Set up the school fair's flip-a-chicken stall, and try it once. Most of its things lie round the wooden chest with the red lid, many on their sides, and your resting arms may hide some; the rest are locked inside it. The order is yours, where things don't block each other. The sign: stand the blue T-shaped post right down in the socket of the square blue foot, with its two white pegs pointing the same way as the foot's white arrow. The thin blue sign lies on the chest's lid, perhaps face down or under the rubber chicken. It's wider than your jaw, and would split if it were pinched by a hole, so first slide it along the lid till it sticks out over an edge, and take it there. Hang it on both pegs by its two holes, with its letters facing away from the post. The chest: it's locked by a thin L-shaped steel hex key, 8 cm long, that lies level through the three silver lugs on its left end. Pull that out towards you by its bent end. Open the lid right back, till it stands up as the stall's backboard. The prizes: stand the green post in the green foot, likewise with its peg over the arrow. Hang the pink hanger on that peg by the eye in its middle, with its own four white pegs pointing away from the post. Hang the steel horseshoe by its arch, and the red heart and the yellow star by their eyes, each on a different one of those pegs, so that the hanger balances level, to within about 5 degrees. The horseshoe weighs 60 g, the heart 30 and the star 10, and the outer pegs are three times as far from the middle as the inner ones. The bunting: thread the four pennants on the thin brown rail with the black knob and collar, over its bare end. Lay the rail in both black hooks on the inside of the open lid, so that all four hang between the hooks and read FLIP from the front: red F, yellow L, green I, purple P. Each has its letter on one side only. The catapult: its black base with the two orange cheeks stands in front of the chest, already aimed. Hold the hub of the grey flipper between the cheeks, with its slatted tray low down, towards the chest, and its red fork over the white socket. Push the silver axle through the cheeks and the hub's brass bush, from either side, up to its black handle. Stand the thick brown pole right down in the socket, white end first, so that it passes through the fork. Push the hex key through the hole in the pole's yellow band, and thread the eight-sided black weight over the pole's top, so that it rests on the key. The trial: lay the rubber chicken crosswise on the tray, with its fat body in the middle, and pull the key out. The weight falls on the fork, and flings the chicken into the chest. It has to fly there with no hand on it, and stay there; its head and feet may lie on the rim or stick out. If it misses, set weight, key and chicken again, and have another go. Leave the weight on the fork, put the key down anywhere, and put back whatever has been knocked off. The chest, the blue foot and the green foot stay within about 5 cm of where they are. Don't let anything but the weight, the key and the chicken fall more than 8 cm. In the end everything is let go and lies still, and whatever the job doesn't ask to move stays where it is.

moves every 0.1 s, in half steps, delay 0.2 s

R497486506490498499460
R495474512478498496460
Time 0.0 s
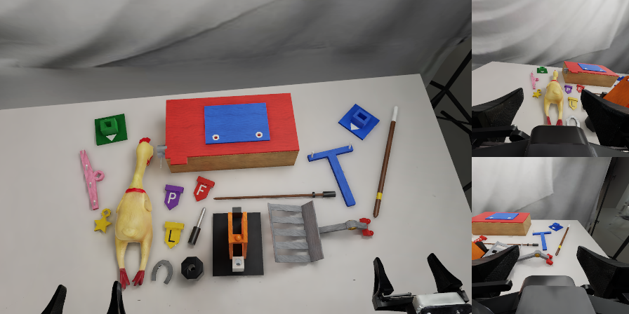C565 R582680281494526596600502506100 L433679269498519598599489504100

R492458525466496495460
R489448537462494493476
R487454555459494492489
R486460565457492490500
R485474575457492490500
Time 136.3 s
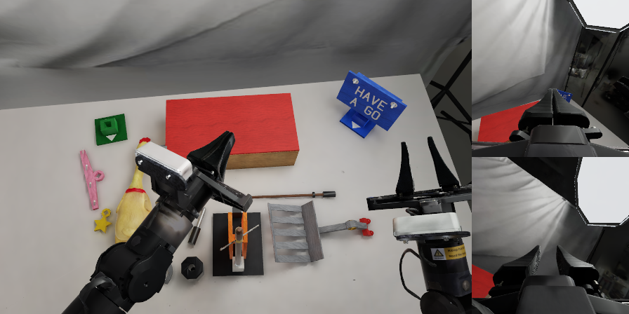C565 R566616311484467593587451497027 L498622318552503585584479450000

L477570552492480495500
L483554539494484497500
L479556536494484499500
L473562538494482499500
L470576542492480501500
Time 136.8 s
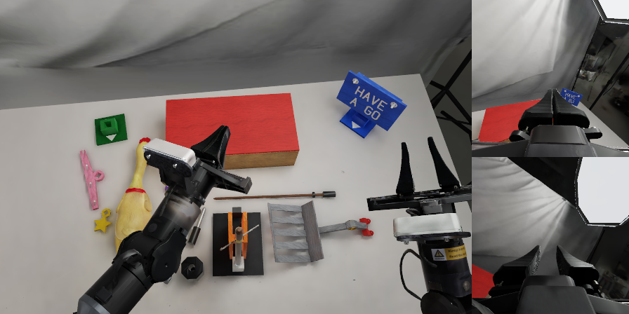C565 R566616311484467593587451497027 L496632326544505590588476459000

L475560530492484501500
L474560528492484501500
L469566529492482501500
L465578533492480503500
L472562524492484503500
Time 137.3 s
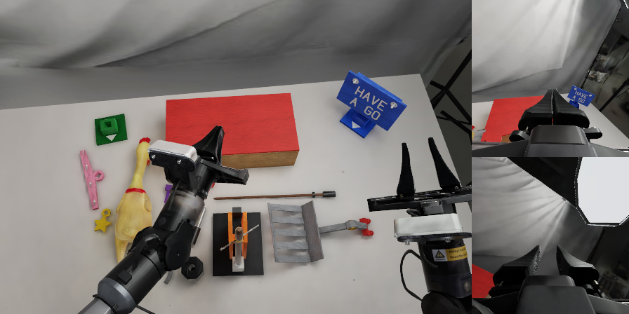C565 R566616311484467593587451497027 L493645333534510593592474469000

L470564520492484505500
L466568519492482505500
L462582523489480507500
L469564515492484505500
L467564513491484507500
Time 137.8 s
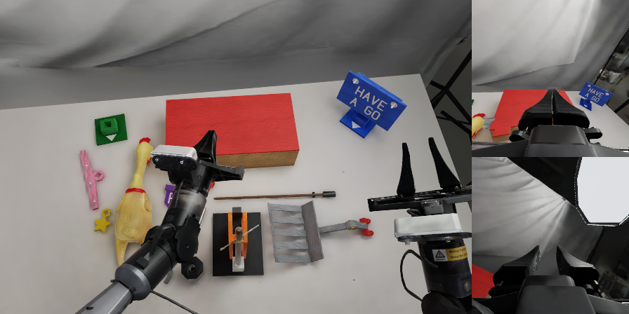C565 R566616311484467593587451497027 L488659338524516596595475480000

L463568511491482509500
L457582512489480511500
L465564507491484507500
L463564505491484509500
L462568503491484511500
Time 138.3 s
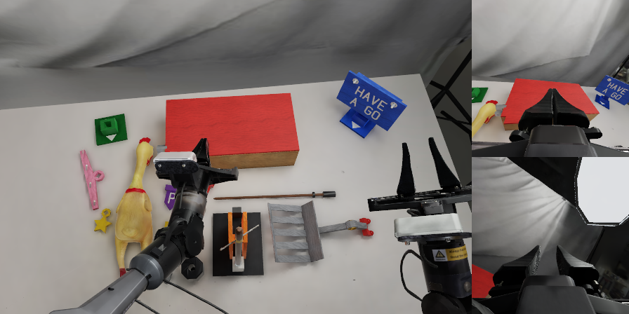C565 R566616311484467593587451497027 L483673340513523596597479492000

L456582502489482513500
L464564499491486509500
L462564497491484511500
L458568494491482513500
L453580492489482515500
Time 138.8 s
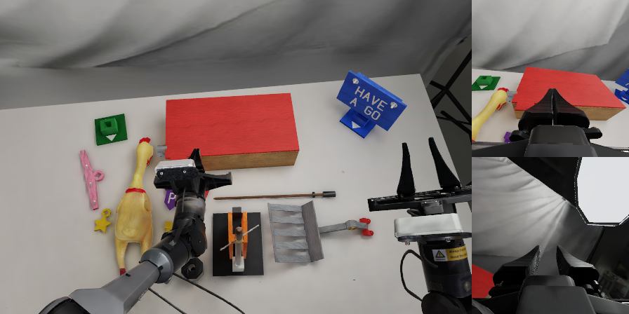C565 R566616311484467593587451497027 L478685341504529596599485501000

L461562491491486511500
L463558489491488511500
L465554489493486513500
L463558489491486513500
L467546489493488511500
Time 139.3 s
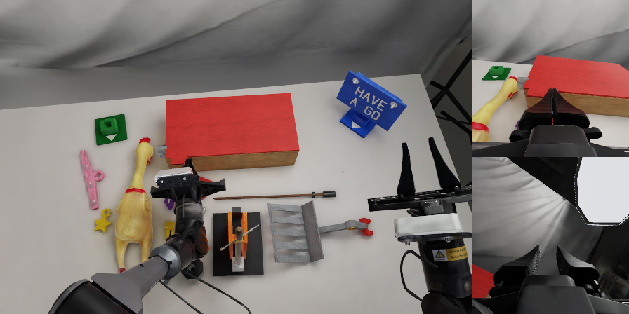C565 R566616311484467593587451497027 L472698340493534594599493510000

L470536497493492507500
L474528504495492508500
L475524508497494506500
L479516510497494506500
L481508512
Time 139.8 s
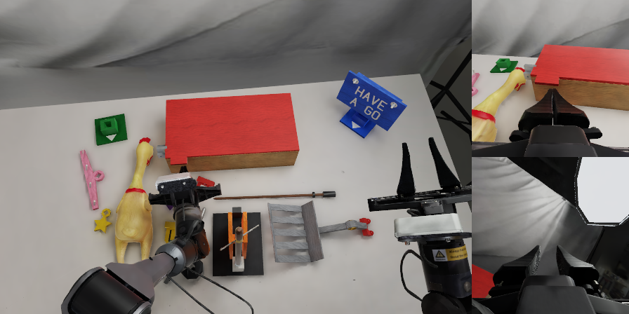C565 R566616311484467593587451497027 L469706340487537592599499515000

L487504515
L486506517
L488506517
L491506513
L493504507
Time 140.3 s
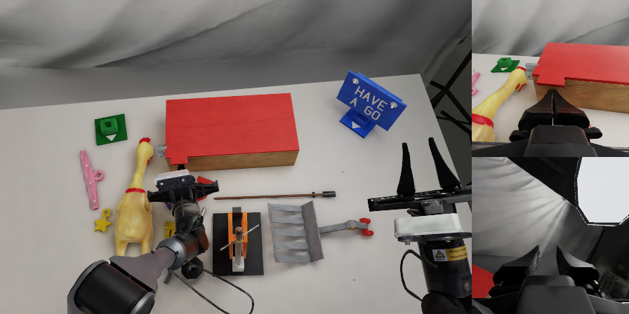C565 R566616311484467593587451497027 L467708343484537592598499517000

L496504504
L496504502
L496502502
L496502502
L496502502
L496502502
L496502500
L496502500
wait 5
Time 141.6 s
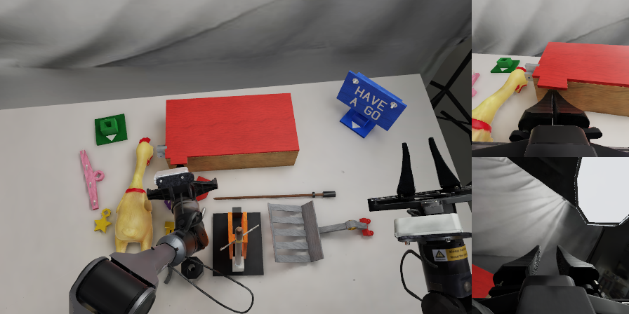C565 R566616311484467593587451497027 L466708344484537591598500517000

hold
hold
L500484500
L500470502502500498500
L498446504506500499500
L496430504510498499500
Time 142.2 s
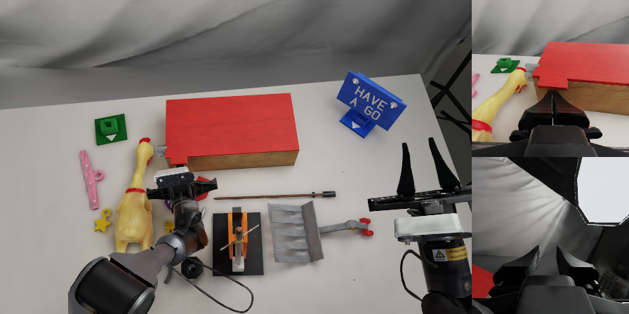C565 R566616311484467593587451497027 L466707344485538591599501516000

L495414510516498501500
L495400516518496502500
L492396525520496500500
L493392534520496500500
L492394541522496500500
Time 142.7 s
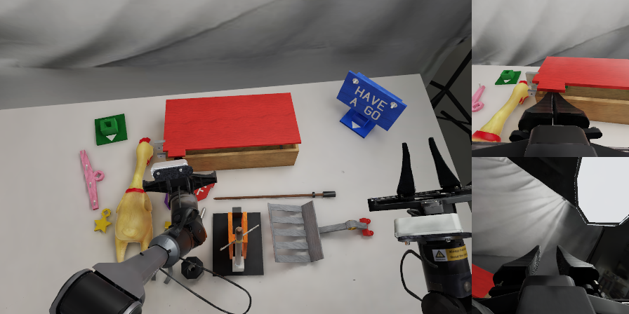C565 R566616311484467593587451497027 L466694346485532594599502515000

L492398545520496500500
L492406549520496500500
L491410553518498500500
L491414559520498500500
L492420566520498500500
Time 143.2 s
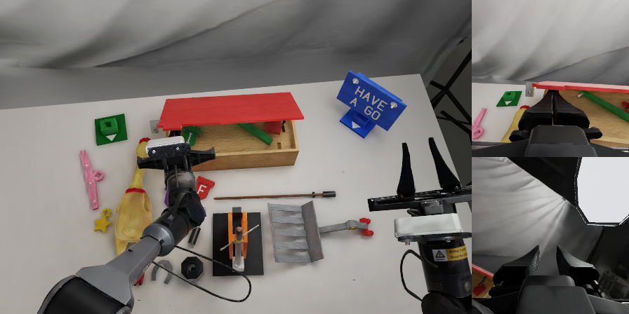C565 R566616311484467593587451497027 L466677356485521597599501516000

L492428572520498502500
L492434574518498502500
L491440578518498504500
L491446580518498504500
L493454582518500504500
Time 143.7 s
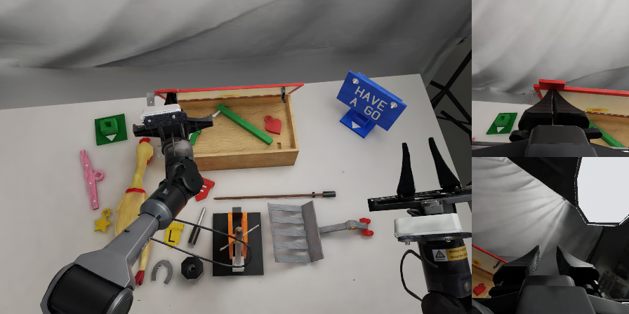C565 R566616311484467593587451497027 L464665370484509598599500516000

L493462578516500503500
L495474554512500501500
L496478546510500501500
L498480542508500501500
L498482542508500501500
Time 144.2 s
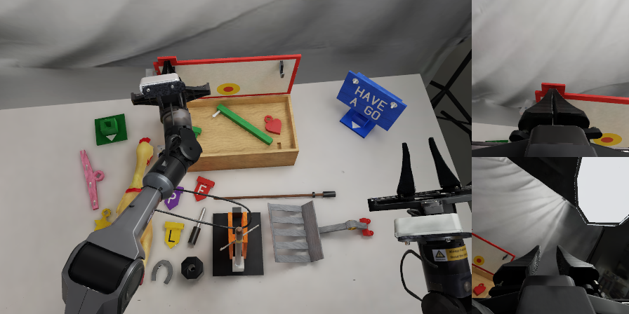C565 R566616311484467593587451497027 L463659385483499599599500517000

L499486534
L498492524504500498500
L498496520
L498498520
L498500520502500498500
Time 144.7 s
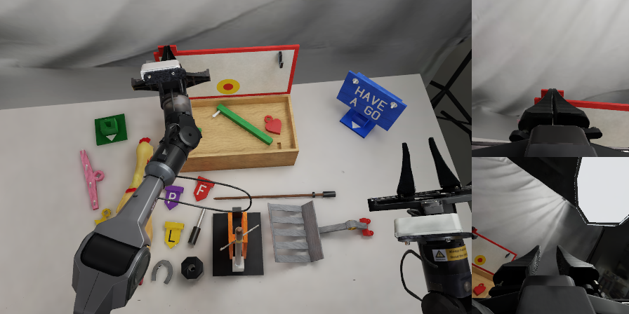C565 R566616311484467593587451497027 L463656392484494598599501517000

L498500518
L498502518502500498500
L499500516
L499502510
L500502504
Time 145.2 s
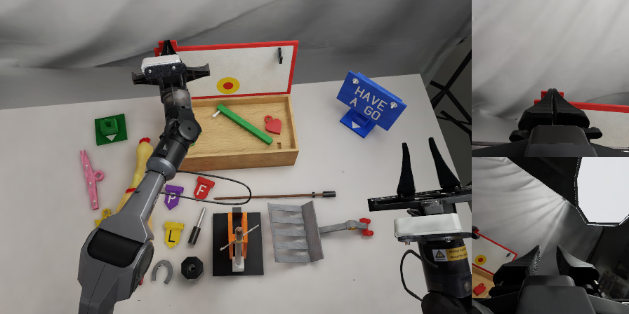C565 R566616311484467593587451497027 L463656395484493598599502517000

L500500502
hold
L506502478500500496500
L512502455
L501482438501510492500
L492460431501518490500
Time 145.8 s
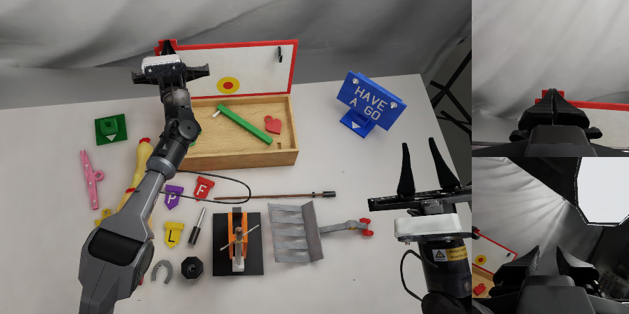C565 R566616311484467593587451497027 L462657393483494598598502517000

L466432433495528490500
L441418439487532489500
L425438443479524492500
L427464443474516494500
L435488444472510496500
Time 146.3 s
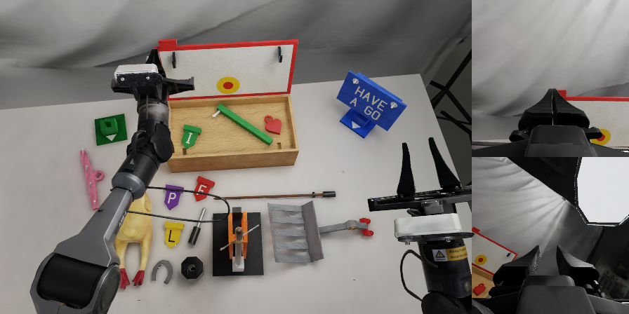C565 R566616311484467593587451497027 L454646380499501600600497501000

L443504443470506495500
L441508439472500498500
L443508439474498498500
L460504456482498496500
L467504461484498497500
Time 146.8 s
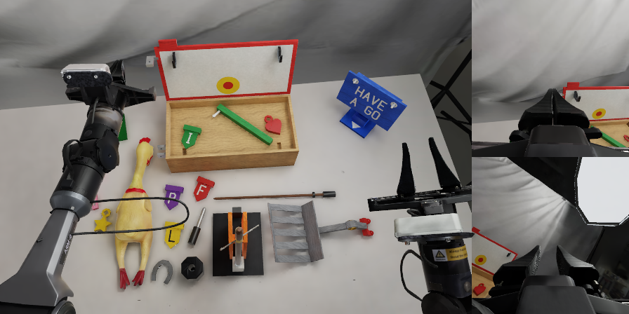C565 R566616311484467593587451497027 L440645368503520598600497498000

L473506462486498497500
L475506462486498497500
L479504466490498497500
L480502472492498497500
L488502479494500497500
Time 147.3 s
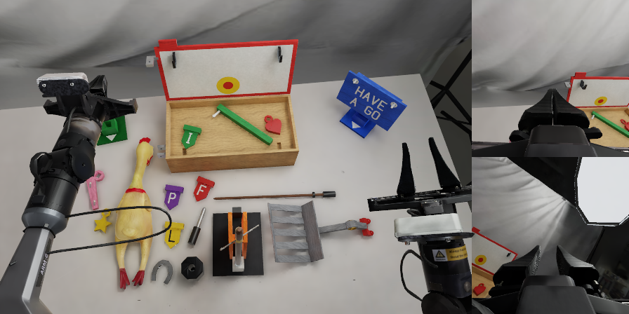C565 R566616311484467593587451497027 L434646361502530595600496500000

L491502483494500497500
L493502483494500495500
L492500481496498496500
L492500481496498496500
L491500483496498496500
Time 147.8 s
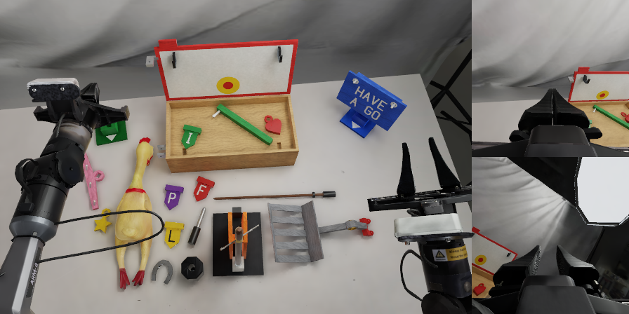C565 R566616311484467593587451497027 L431646357501534594600497500000

L495500488
L499498492
L501498494
L500498496
L500498496
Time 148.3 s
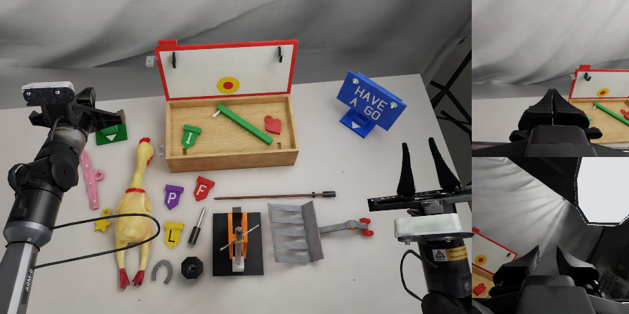C565 R566616311484467593587451497027 L430647355501536593600497500000

L500498496
L500498496
L502498498
L502496498
L502496498
L502496498
L502496498
L502496498
L502496498
R488506521492498499509 L502496498
R474512542482494498509 L502496498
R460520563474492498500 L502496498
R451536576468490495500 L500498498
R451542576468488495500
R449546574466488495500
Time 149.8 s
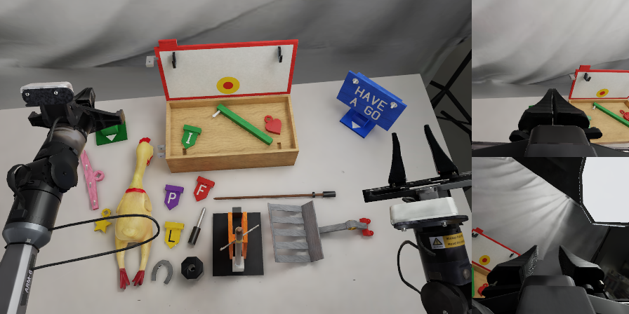C565 R562616318481476595587451504035 L430646355501536593600496501000

R449550574466488495500
R450548572466488497500
R452554570466488497500
R452558568466488499500
R452560566466490499500
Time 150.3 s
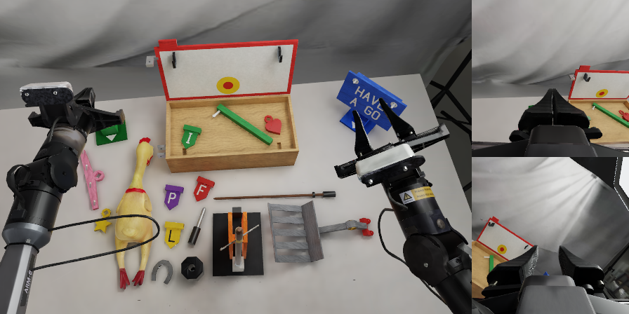C565 R551624332473498596584450523035 L430646355501536593600495501000

R452564564466490497500
R453568560466488497500
R455570558466488497500
R457572555466490497500
R457576553466490497500
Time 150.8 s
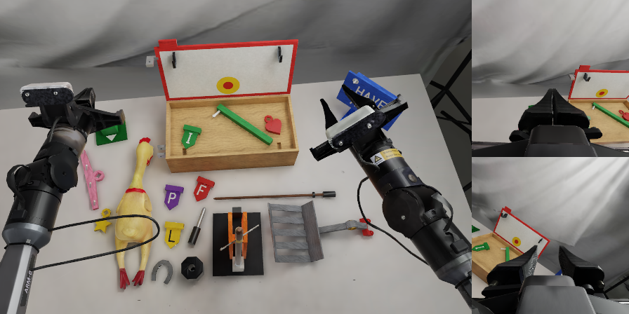C565 R542635345466520592580456540035 L430646355501536593600495501000

R460576549466490497500
R462580545466490497500
R464582541466490497500
R467582537466492497500
R467584533466492497500
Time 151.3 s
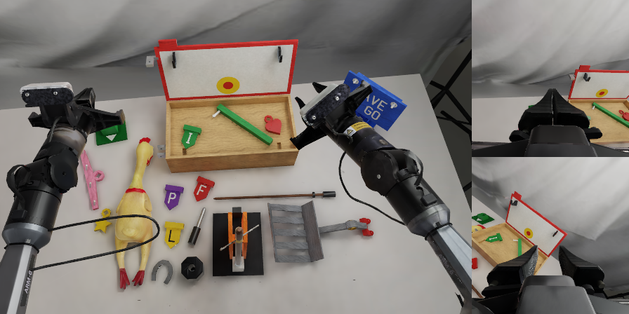C565 R534648355460540582576464554035 L430646355501536593600495501000

R467588531464492497500
R470586527466490497500
R472590524466490497500
R474592520466490495500
R475588516466492497500
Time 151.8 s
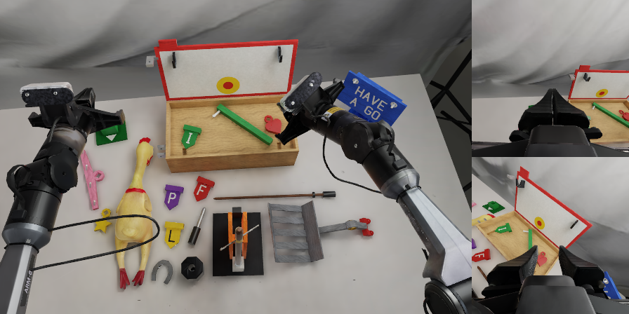C565 R527664361456558569572477566035 L430646355501536593600495501000

R477592512466492497500
R479594508464492497500
R482590504466492497500
R482582500470492497500
R482570498474494498500
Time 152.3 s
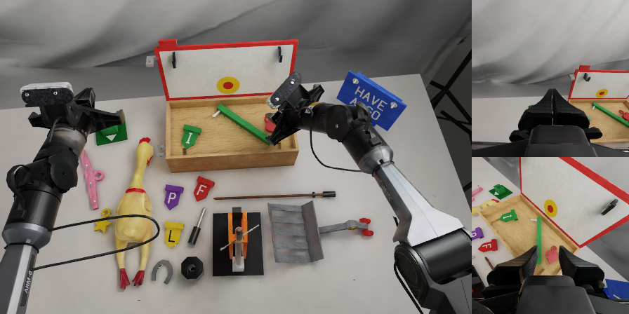C565 R522681364454572551566490574035 L430646355501536593600495501000

R484558499480496500500
R486550497482496500500
R486542497486498501500
R490530497490498501500
R488524497494500501500
